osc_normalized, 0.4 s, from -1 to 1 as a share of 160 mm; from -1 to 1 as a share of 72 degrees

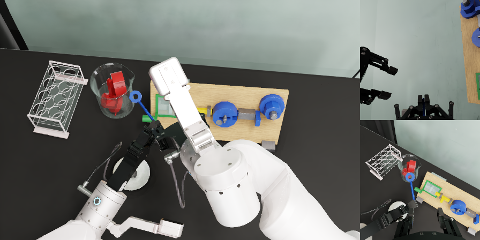R 532 27 300, 65 37 -67, 56 -83 8, 42. L 548 65 232, 85 -44 28, 30 -2 -95, 4. Camera 192 -28 1007, 44 6 -90, 13 -99 0

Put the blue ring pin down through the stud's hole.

[0.001, -0.003, -0.002, 0.000, -0.001, -0.001, -0.16, -0.214, -0.292, -0.019, 0.235, -0.137, -0.057, 1.00]
